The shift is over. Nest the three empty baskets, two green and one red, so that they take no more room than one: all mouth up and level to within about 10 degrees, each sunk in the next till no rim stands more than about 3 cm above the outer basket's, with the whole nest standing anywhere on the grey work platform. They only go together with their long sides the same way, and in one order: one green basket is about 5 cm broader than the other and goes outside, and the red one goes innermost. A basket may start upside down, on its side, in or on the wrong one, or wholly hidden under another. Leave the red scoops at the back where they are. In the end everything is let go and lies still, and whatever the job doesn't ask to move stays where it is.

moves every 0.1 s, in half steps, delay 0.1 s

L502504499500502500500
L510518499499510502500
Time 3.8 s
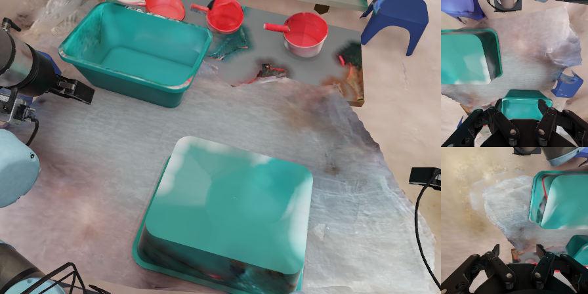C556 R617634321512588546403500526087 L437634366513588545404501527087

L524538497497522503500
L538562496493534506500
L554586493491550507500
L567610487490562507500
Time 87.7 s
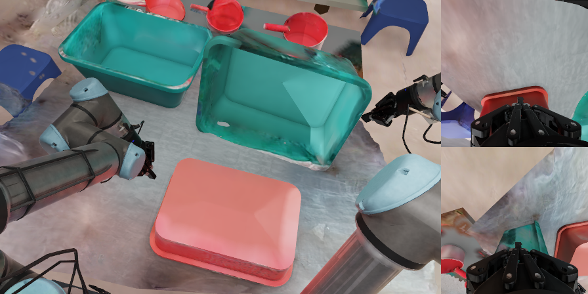C556 R628690403456587522456500410001 L472717362543587476548500588000

R415566322498464499500
R403572309499462498500
R391578298500460500500
R376588279501458502500
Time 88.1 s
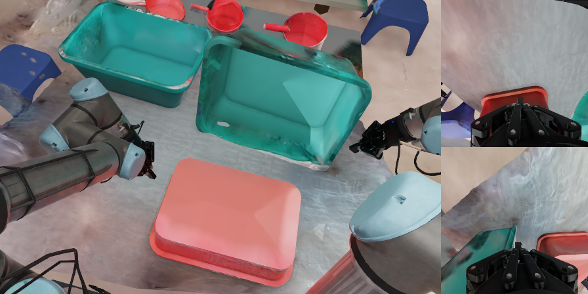C556 R617699380454588513472500404001 L472717362543587476548500588000

R398570323501466502500
R393574320501466502500
R395572326501468504500
R394572328501468504500
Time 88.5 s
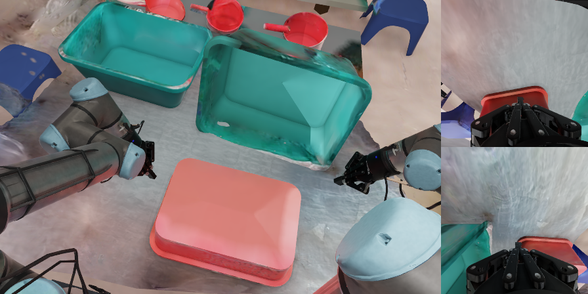C556 R603708356452588506487500401001 L472717362543587476548500588000

R402564345501472504500
R422552378501478504500
R448534419501484502500
R470522452501490502500
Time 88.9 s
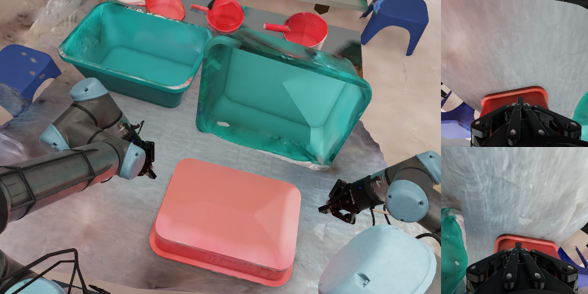C556 R591716337450587500500500400001 L472717362543587476548500588000

R485512475
R494506487
R498504494
hold
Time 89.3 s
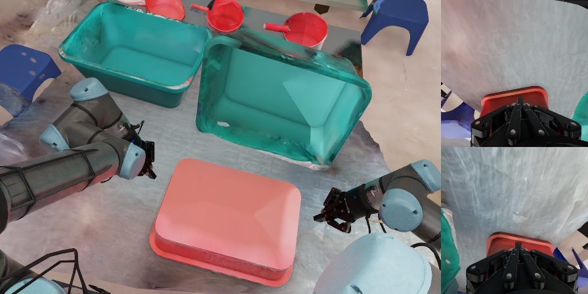C556 R589717334450586499502500400001 L472717362543587476548500588000

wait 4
R493504504 L508506500
R485510506 L516512498
R481512507 L518514497
R477514506 L522516496
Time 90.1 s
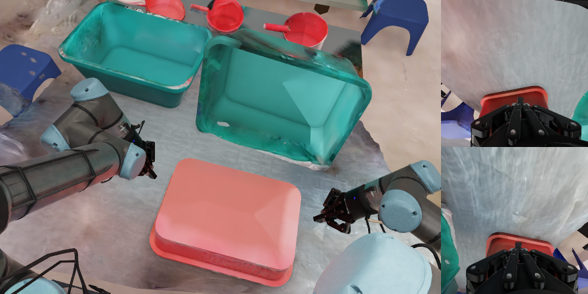C556 R589718334450587499502500400001 L472718363543587476548500588000

R477516506 L522516496
R477516506 L524516495
R479514506 L519514495
R481512505 L517514495
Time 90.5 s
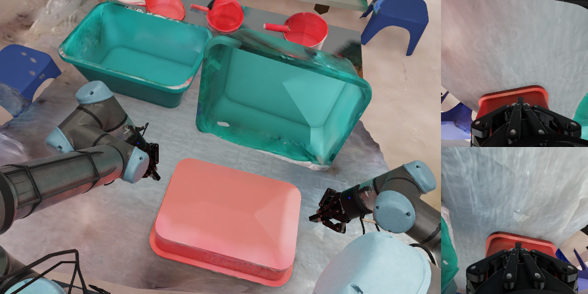C556 R586720334450587499502500400001 L475719362543587476548500588000

R481510505 L517512495
R483510505 L515512496
R483510505 L515512496
R485510504 L513510496
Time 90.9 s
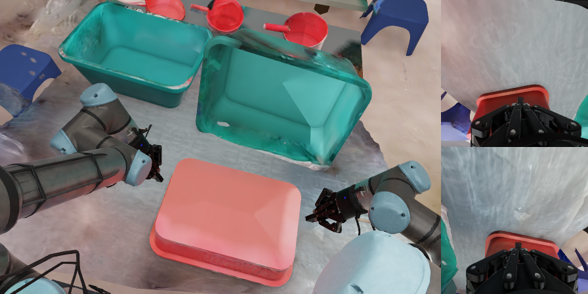C556 R584721335450587499502500400001 L477721362543587476548500588000

R485508504 L513508496
R487506504 L512508497
R487506504 L512506497
R488504503 L510506497
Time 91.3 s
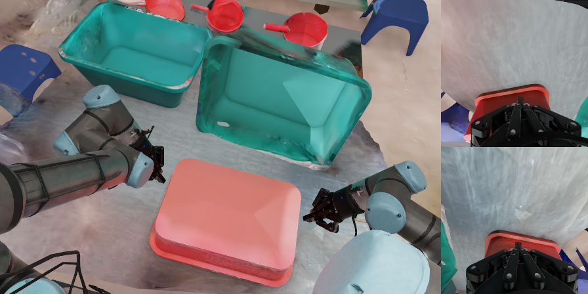C556 R583722335450587499502500400001 L478722362543587476548500588000

R488504503 L510504497
R488502503 L510504497
R488502503 L510504497
R490502503 L507502496
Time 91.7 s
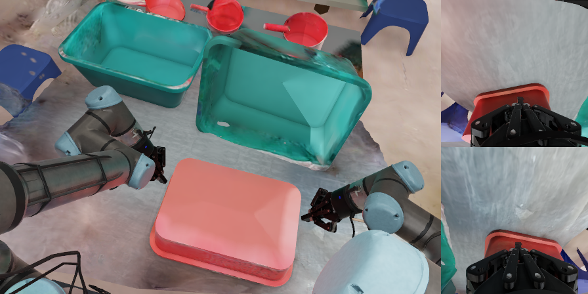C556 R582722336450587499502500400001 L479722361543587476548500588000

R490502503 L507502496
R490502503 L507502496
R490502503 L508502498
R490500503 L508502498
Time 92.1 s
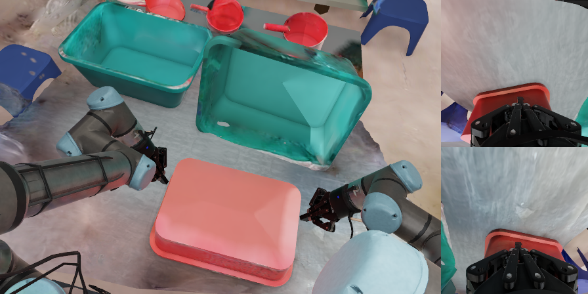C556 R581723336450587499502500400001 L480722361543587476548500588000

R490500503 L510502497
R490500503 L510502497
R490500503 L510500497
R490500503 L507500496
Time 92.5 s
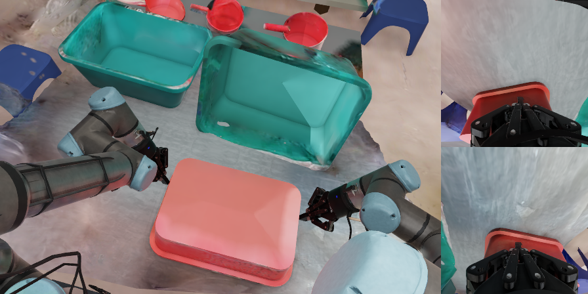C556 R580723336450587499502500400001 L481722361543587476548500588000

R492500502 L505500496
R494500502 L503502497
R494500502
R496500501
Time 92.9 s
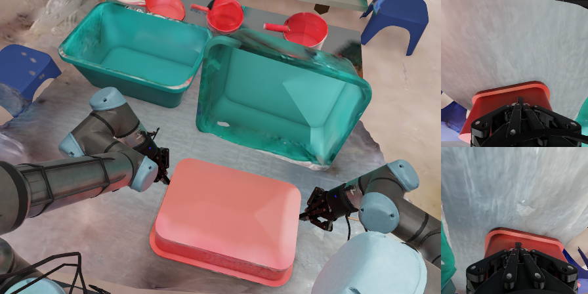C556 R579723336450587499502500400001 L482722361543587476548500588000

hold
R496500501 L502500499
hold
hold
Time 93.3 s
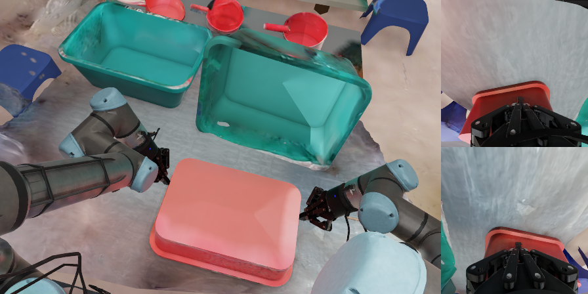C556 R579723337450586499502500400001 L482722360543587476548500588000

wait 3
R500500500 L502500499
R498500501
R498500499 L504500499
R496500499 L504500501
L504500501
hold
hold
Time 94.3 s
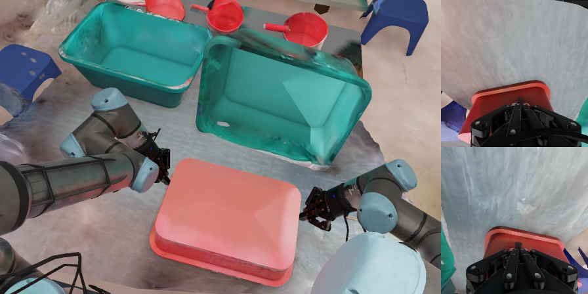C556 R578723337450586499502500400001 L483723360543587476548501588000

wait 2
R498500501 L502500499
R496500501 L504500499
R494500502 L506500498
R494500502 L504500499
R494500502 L503500497
R494500502 L503498497
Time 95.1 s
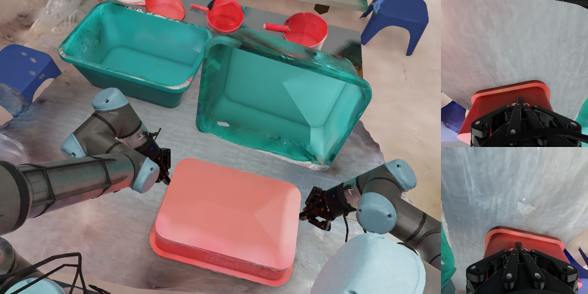C556 R578723337450587499502500400000 L483723361543587476548501588000

R494500500 L503498497
R494500500 L503498497
R494500500 L503498497
R494500500 L503500497
R494500500 L503500497
R494500500 L503498497
R494500500 L503498497
R494500500 L503498497
R494500500 L503498497
R494500500 L503498497
R494496500 L503496497
R494494500 L503494497
R494492500 L503490497
R496490499 L503488497
R496488501 L504484499
R496486501 L506482498
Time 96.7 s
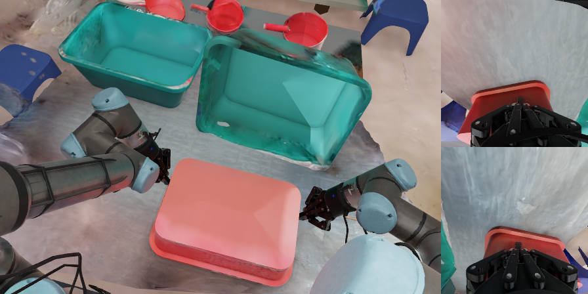C556 R578722337450587499502500400000 L483722360543587476548501588000

R496484501 L506480498
R496482501 L506478498
R496480501 L506476498
R496480501 L504476499
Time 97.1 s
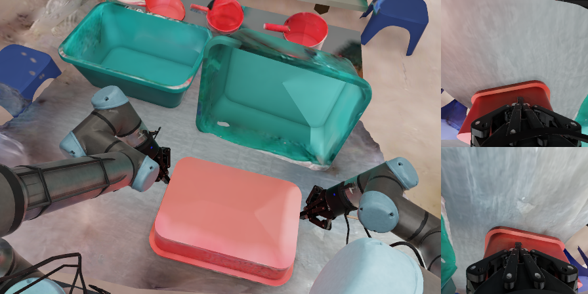C556 R578720337450587499502500400000 L483721360543587476548501588000

R496478501 L504476499
R496478501 L504476499
R496478501 L504476499
R496480501 L504474499
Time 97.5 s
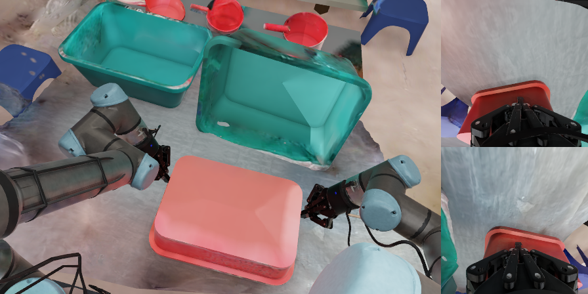C556 R578718337450587499502500400000 L483718360543587476548501588000

R496480501 L504474499
R496480501 L504474499
R496484501 L504480499
R496488501 L504484499
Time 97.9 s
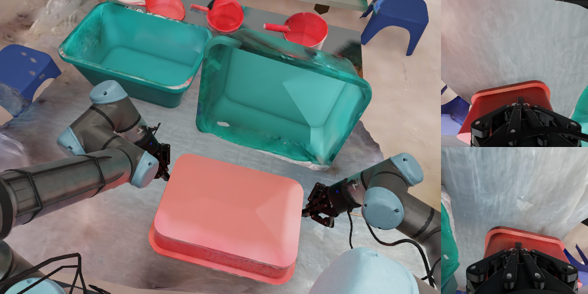C556 R578716337450587499502500400000 L483716360543587476548501588000

R496492501 L504490499
R496496501 L504492499
R496496501 L504494499
R496498501 L504494499
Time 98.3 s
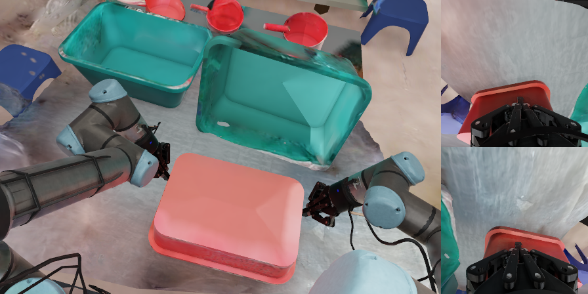C556 R578715337450587499502500400000 L483715360543587476548501588000

R496498501 L504494499
R496498501 L504494499
R496498501 L504494499
R496498501 L504494499
R496498501 L504494499
R496498501 L504494499
R496498501 L504494499
R496498501 L504494499
L504496499
R496500501 L504496499503500497500
R496500501504500499500 L504496499505502496500
R497500503506500498500 L504496501507502496500
R497500503510500499500 L504498499509502495500
R497502503510500499500 L504498499511500495500
R497502503512500499500 L504498499511500495500
